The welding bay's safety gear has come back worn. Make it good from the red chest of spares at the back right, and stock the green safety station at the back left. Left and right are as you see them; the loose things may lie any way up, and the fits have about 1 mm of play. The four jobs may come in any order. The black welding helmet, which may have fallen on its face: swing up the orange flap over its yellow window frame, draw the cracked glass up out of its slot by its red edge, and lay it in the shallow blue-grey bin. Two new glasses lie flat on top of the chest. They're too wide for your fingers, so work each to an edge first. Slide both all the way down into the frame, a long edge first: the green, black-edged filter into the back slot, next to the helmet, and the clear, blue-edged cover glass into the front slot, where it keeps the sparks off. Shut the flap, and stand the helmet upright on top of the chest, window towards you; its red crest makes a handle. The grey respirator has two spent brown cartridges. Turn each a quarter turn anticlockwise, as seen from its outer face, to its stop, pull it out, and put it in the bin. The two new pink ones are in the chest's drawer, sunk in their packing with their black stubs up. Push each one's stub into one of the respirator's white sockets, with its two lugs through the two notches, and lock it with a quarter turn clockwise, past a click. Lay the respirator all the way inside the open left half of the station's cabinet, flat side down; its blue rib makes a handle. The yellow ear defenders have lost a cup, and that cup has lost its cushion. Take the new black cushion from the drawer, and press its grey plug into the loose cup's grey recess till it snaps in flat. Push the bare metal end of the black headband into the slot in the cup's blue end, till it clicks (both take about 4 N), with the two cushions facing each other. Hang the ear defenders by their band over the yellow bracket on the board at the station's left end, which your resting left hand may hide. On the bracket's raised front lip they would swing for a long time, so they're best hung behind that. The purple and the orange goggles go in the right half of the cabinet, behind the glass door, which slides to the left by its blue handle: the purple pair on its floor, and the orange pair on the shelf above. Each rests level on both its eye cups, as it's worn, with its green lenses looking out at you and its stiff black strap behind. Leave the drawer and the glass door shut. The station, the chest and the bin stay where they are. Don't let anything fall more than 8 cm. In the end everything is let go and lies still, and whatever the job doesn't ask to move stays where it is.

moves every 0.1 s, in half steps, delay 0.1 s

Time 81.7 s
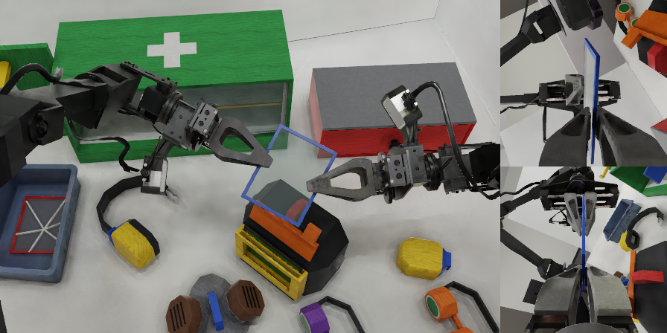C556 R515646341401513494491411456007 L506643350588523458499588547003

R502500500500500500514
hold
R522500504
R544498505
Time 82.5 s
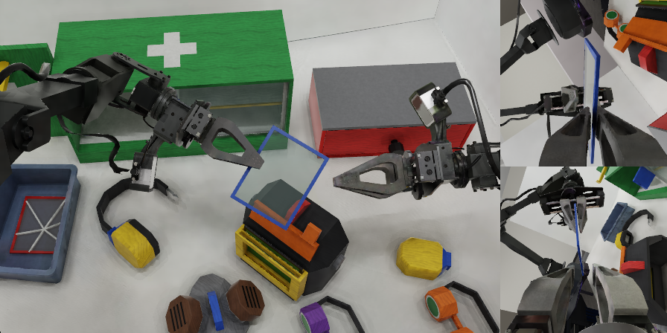C556 R526646343401513498489410458021 L499642348583540460492578562003

R522510496490508499500 L441498487578532548498
R510506495494504500500 L457504489576542548498
R503504492 L475512484572552548498
R501504492 L483512485570558548498
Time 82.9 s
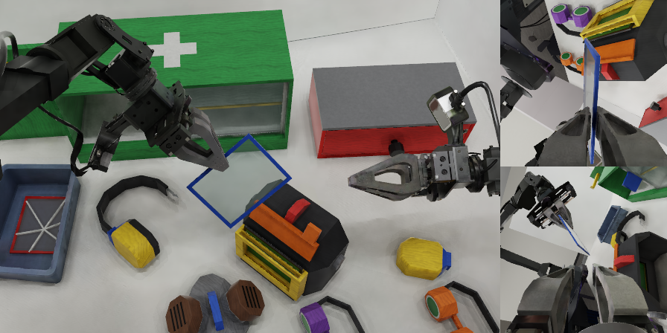C556 R529647344401513500488409461021 L491642345557577471493540592003

R500502494 L493516481567566545498
R501504492 L502520478561570543498
R502502496 L537534461549578536498
L566544449540586531498
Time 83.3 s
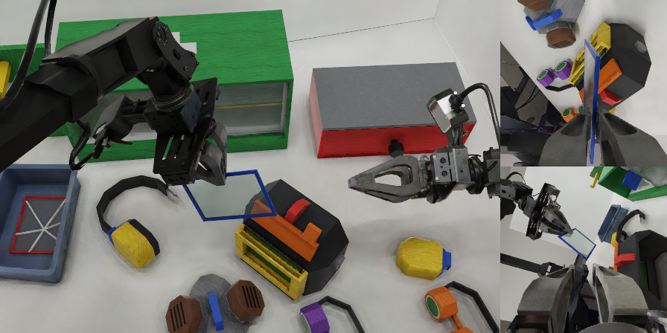C556 R529647343401513500488408462021 L492645341526595486527506596003

L574548452530578526498
L565550463522566522498
L543554493513538513498
L527554514508518507498
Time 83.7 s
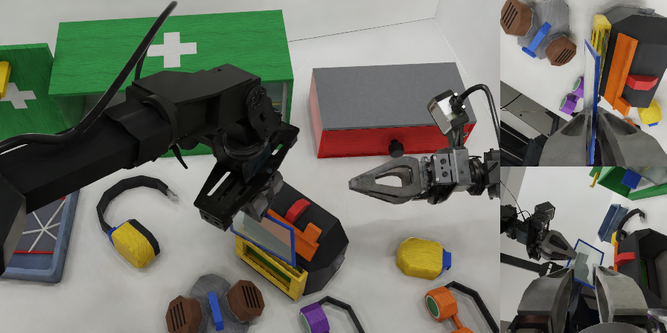C556 R529647343401513500487408462021 L504653332511599492562500579003

L512536521504506502498
L507518517504504502498
L505508512
L503504512
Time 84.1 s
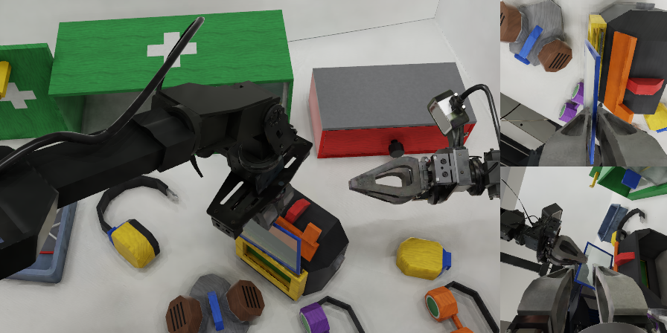C556 R529647343401513500487408462021 L504657333509599493563500578003

L503504510
L503504510
L503504508
L504500506
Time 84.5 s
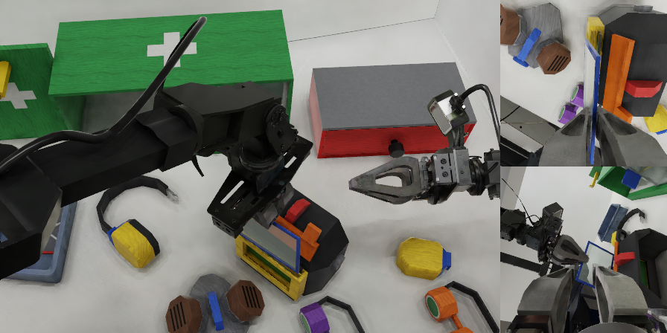C556 R529647343401513500487408462021 L505657334509599494563500578003

L502498504
hold
hold
hold
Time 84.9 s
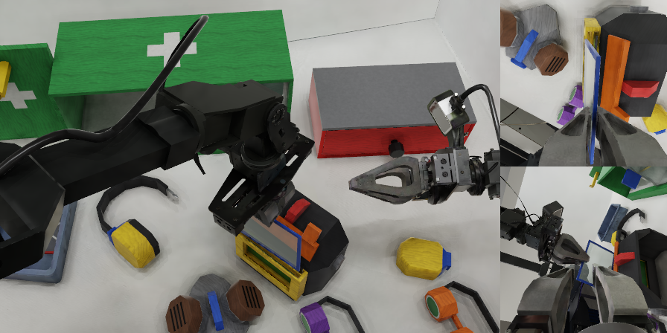C556 R529647343401513500487408462021 L505657335509599494564499577003

L502506502
L502510504
L504512506
L504512504500500498498
L504512504
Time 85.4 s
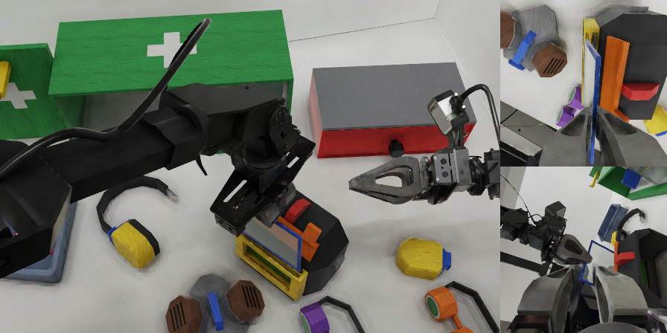C556 R529647343401513500487408462021 L506659335509599494564499577003

L502512504
L500512502
L498506502
hold
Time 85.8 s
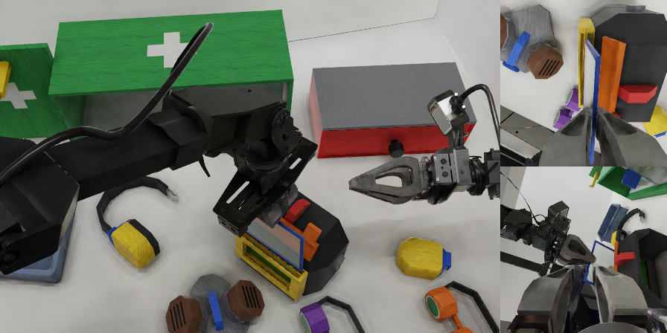C556 R529647343401513500487408462021 L506661336509599494564498577003

hold
hold
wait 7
L498506498
L498510498
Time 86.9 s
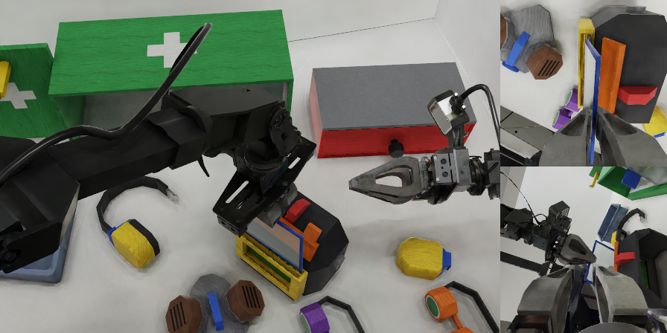C556 R529647343401513500487408462021 L506661336510599494564498577003

L498512498498500502498
L498516496
L494514500
L494510502502500500498
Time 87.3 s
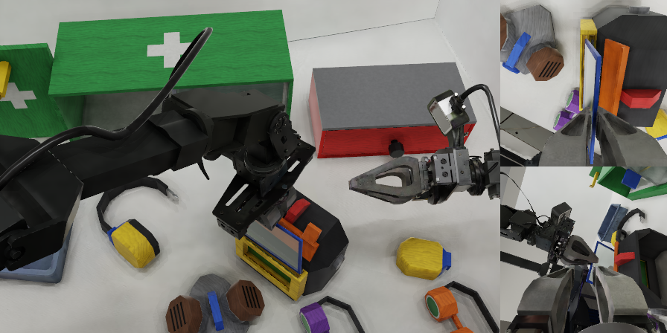C556 R529647343401513500487408462021 L506663336509599494564499577003

L496510502
L498510500506500500498
L498512498508500503498
L500512496508500505498
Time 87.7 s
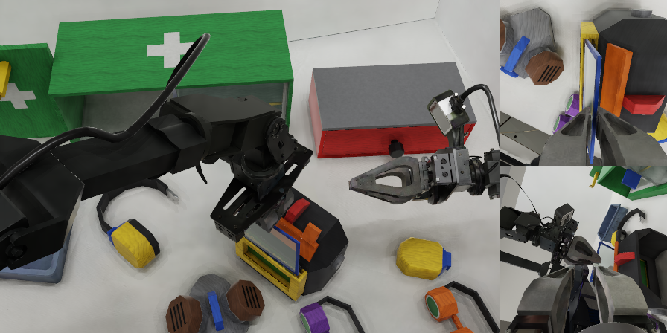C556 R529647343401513500487408462021 L505665336509599496564498577003

L502508494506502504498
L504508494508500505498
L505510492508500505498
L504508494508500505498
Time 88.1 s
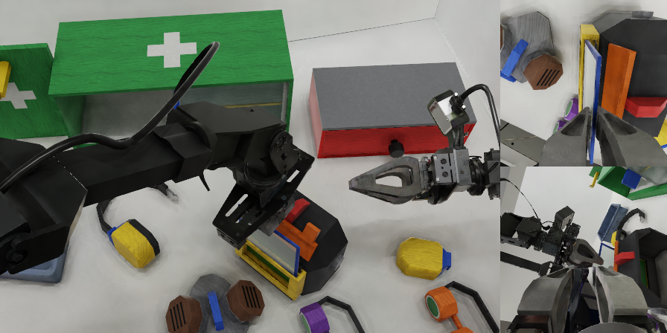C556 R529647343401513500487408462021 L505666336507600500564496577003

L504508494508500505498
L505510492508500505498
L504508494506500504498
L504512494506502502498
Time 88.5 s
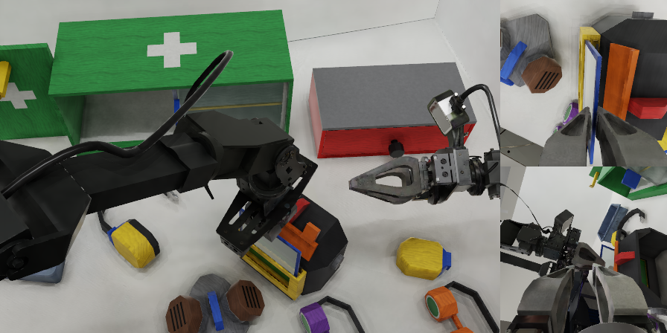C556 R529647343401513500487408462021 L506667335504600503564495577003

L502514494
L503516492504500498498
L502516494
L502516494504500498498
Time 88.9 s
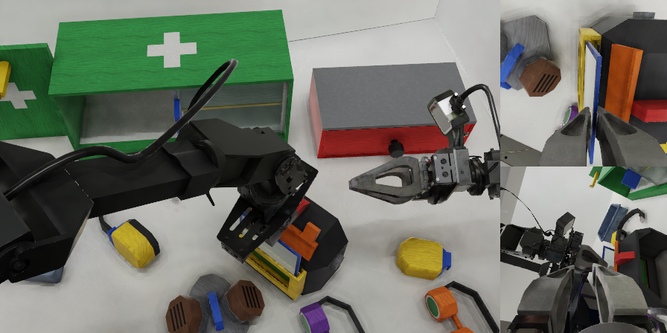C556 R529647343401513500487408462021 L506670335505600506564492577003

L504516494
L504512494
L502512494
L502514494
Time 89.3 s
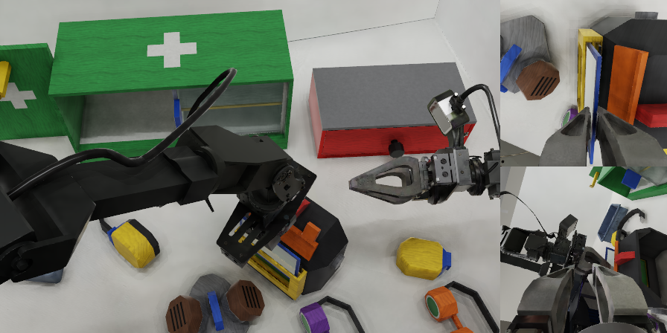C556 R529647343401513500487408462021 L506671335506600507564491577003

L504516494
L502512494
L502512494
L502514494
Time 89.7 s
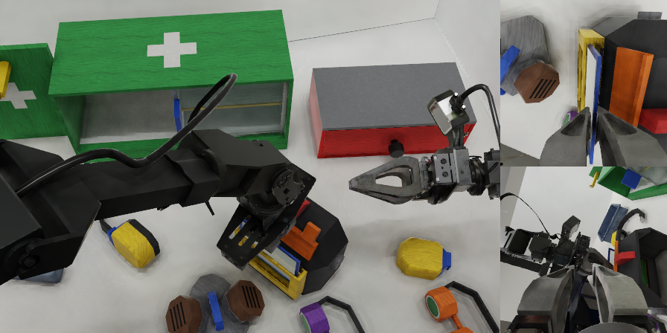C556 R529647343401513500487408462021 L506673335506600507564491577003

L502518494
L502512494
L502512494
L500514494
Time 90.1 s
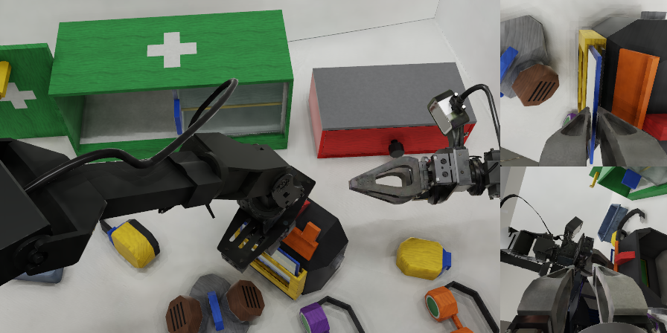C556 R529647343401513500487408462021 L506675335506600507564491577003

L500516494
L500512496
L502508494
L500506494
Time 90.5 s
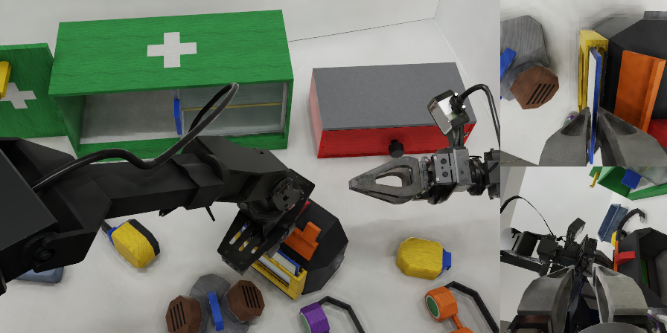C556 R529647343401513500487408462021 L506677334506600507564491577003

L502504494
L502502494
L502502494
L502502496
hold
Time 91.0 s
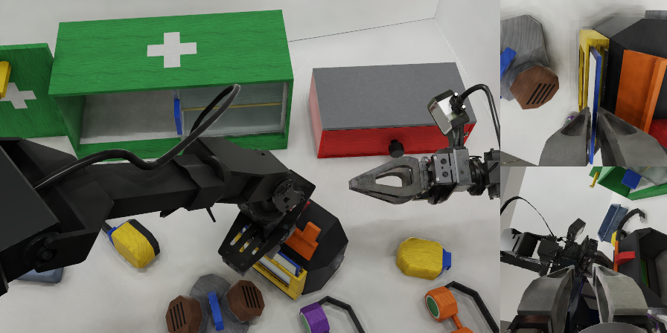C556 R529647343401513500487408462021 L506677334505600507564491577003

hold
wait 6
R515500515500508500500 L500500498500500500514
R532500533502516500500 L500500498500500500508
R548498552504522500500 L500500500500500500505
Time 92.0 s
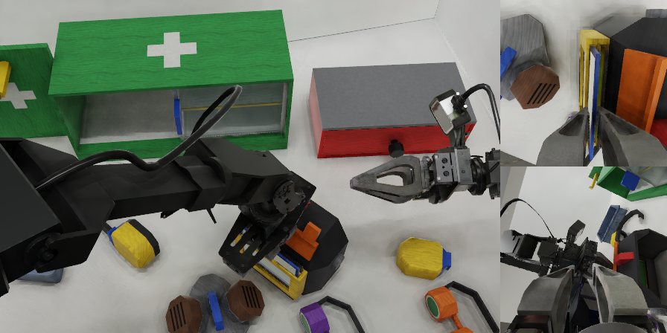C556 R531647345401513504486408463021 L506677333505600507564491576011

R557498563506524498500 L498500504
R550496556508520499500 L498484504
R541498545506514498500 L496468502
R522500528504506498500 L498450502
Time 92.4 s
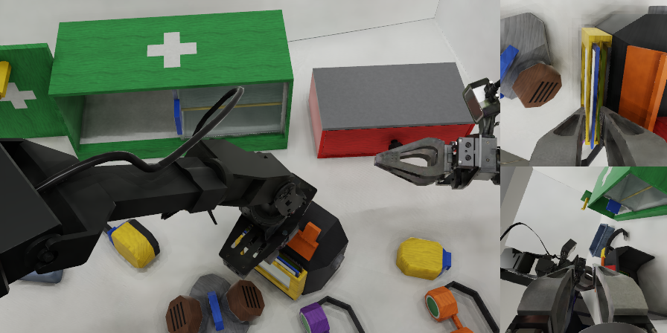C556 R539646354402513517481409462021 L506676333504600506564493576011

R511502515 L504438504
R504502506 L511422511509500493500
R502502506 L519412514511500489500
R502502506 L550400526524500476500
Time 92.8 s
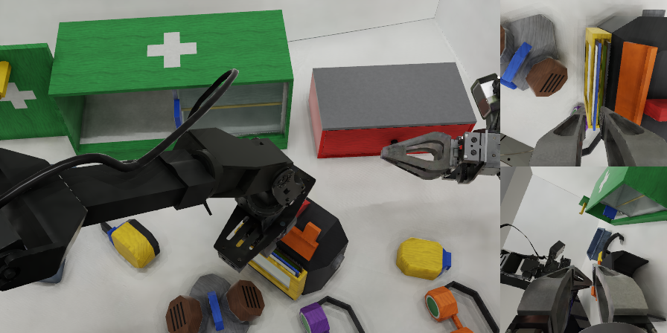C556 R540646355403514518480410462021 L505666332505600507564491576011

R502502506 L575396538535502465500
R502500504 L591444545533502468495
L595494548526502478495
L575528538515502489493
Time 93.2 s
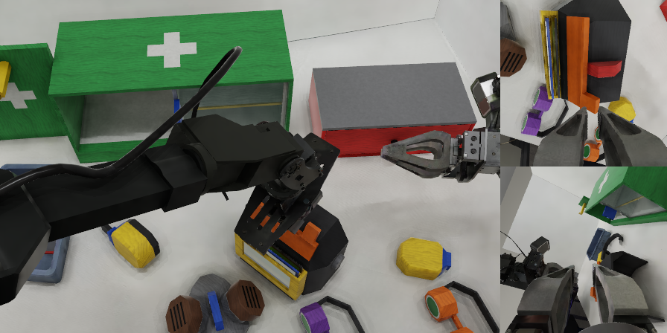C556 R540646356403514518480410461021 L518658338520595523561469573003

L558532531508502495500
L534516521506502496500
L521500516504502496500
L513492511
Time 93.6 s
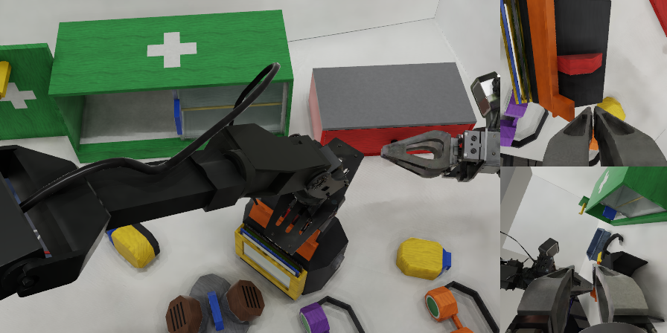C556 R540646356403514518480410461021 L524663341522594525561467572000

L511488511
L511490509
L511490509
L507492509
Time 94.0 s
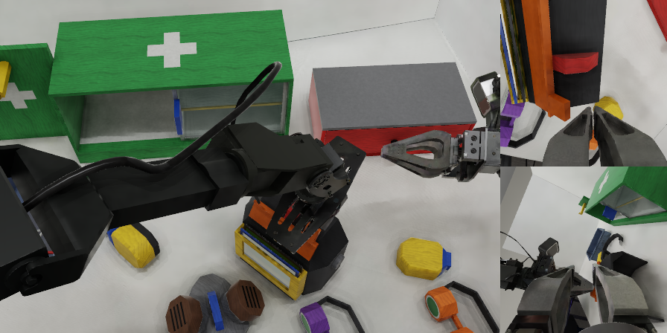C556 R540646356403514518480410461021 L525663341522594526560466572000

L504496504
L502496502
hold
hold
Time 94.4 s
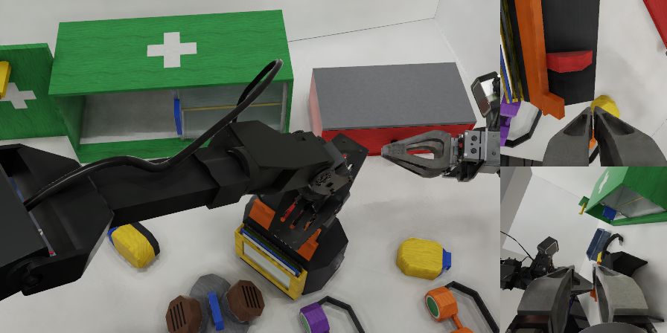C556 R540646356403514518480410461021 L525662342523594526561465572000

L498520498
L494542496
L478536478
L461520461
L456500452
